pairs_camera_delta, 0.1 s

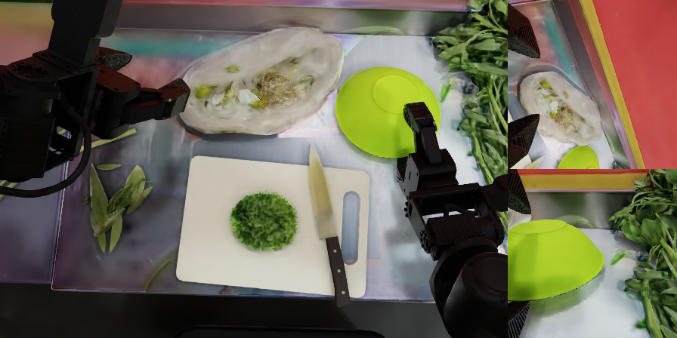R 241 -76 895, -11 -65 75, 8 75 66, 94. L -125 -123 680, 29 -35 89, 89 43 -12, 69. Camera 890, 0 -27 -96

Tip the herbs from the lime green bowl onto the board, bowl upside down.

R: position x=-2 y=+7 z=+7 rotation rx=-2.5 ry=+0.1 rz=-0.6 grip=+1 | L: position x=+0 y=+0 z=+0 grip=+1
